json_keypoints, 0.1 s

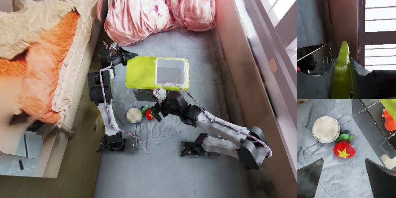R 185 20 145, 45 70 -55, 84 -54 -1, 86. L 489 157 226, 57 -82 1, -4 -2 100, 25. Camera -195 39 940, 48 3 -88, 5 -100 -1
{"right": {"points": [130.8, -64.6, 211.3, 140.3, 48.5, 145.6, 229.0, -8.8, 144.8]}, "left": {"points": [420.4, 255.5, 224.1, 487.6, 156.5, 248.1, 489.6, 157.2, 203.0]}}

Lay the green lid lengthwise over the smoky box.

{"right": {"points": [130.7, -64.6, 211.3, 139.8, 48.7, 145.6, 229.4, -9.1, 144.8]}, "left": {"points": [423.7, 248.7, 206.7, 490.4, 148.8, 218.0, 490.4, 149.1, 193.5]}}
